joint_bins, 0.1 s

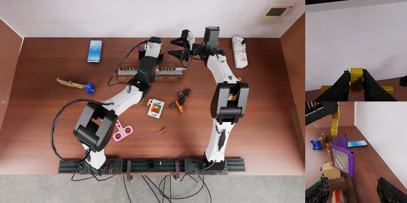R joints 0 132 106 -12 -72 -39, 541 -85 208, 23 95 -19, 97 -23 3, 52. L joints -33 113 73 41 -26 6, 525 5 277, 99 -10 0, -10 -99 -11, 13. Camera 38 5 903, 31 0 -95, 0 -100 0

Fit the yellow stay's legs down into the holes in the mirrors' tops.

128 128 128 128 128 128 149 130 131 128 134 127 125 0
